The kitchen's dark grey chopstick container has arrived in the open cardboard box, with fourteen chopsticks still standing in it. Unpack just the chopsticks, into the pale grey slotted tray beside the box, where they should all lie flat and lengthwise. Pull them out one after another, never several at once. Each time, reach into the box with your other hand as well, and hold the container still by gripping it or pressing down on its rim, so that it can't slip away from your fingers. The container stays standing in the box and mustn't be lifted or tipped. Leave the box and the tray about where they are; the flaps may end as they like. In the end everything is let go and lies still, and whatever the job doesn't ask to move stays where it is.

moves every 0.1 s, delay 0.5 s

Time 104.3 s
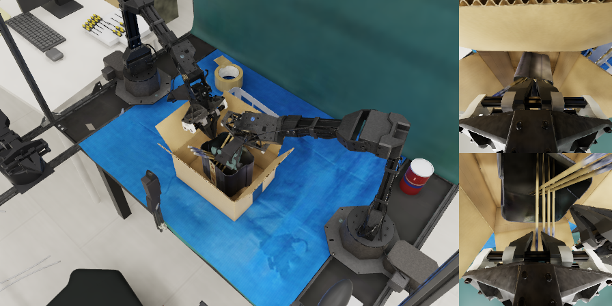C554 R512737438500586551418471549014 L486742440520595475566505575000

L499505502
R502493502 L499505502
R504485505 L499505502
R509472508 L499505502
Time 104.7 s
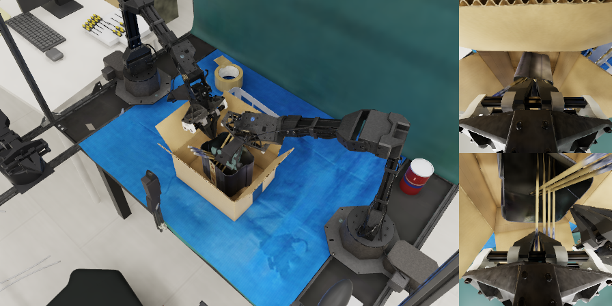C554 R512737438501586551418472549003 L486742440520595475566505575000

R514459512 L499505502
R520448513 L499505502
R523443513501501503497 L499505503
R528445513497506507497 L499505502
R531449513494511511497 L499505502
R535457516490518518497 L499505502
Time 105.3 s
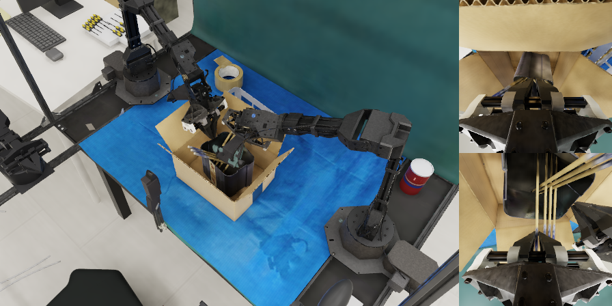C554 R514734439502587550416474549003 L486742440520595475566505575000

R536463517488523522497 L499505502
R535470518487526525497 L499505502
R533473518487527526497 L499505503
R529477518486528526497 L499505503
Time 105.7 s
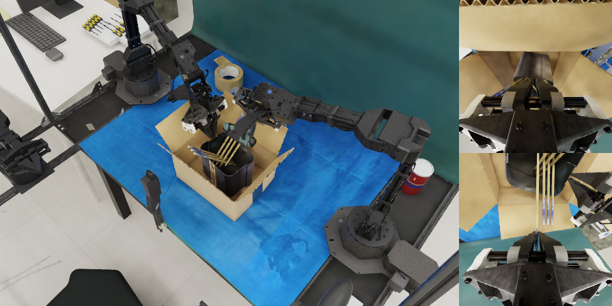C554 R522718443501588547419473552003 L486742440520595475566505575000

R526480517486529526497 L499505503
R516488518487529523497 L499505502
R507497519487529521497 L499505502
R493514521487530518497 L499505503
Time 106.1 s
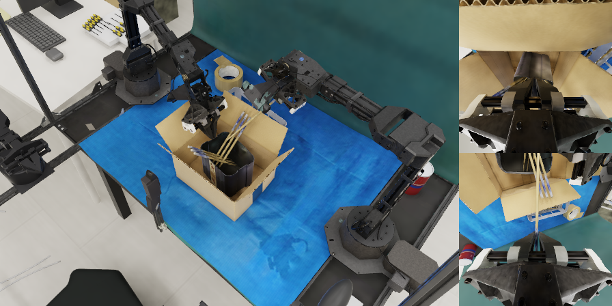C554 R535708449491594534444467576003 L486742440520595475566505575000

R485527522486531515497 L499505502
R478536524486532513497 L499505502
R477541524486532511497 L499505503
R476541524486531510497 L499505502
